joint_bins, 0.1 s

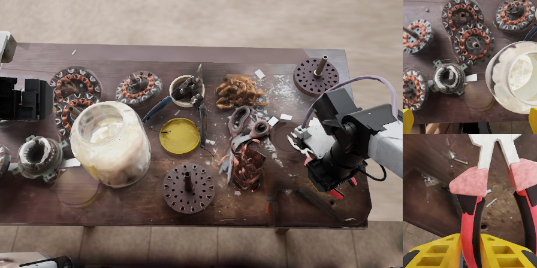R joints 20 87 59 -62 0 -12, 237 -221 84, 0 1 -100, 54 -84 0, 14. L joints 13 77 98 -84 6 12, 276 358 312, 47 2 -88, 0 -100 -2, 94. Camera -33 31 808, 46 2 -89, 3 -100 -1

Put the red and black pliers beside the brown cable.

128 129 123 135 128 128 0 128 128 128 128 128 128 255
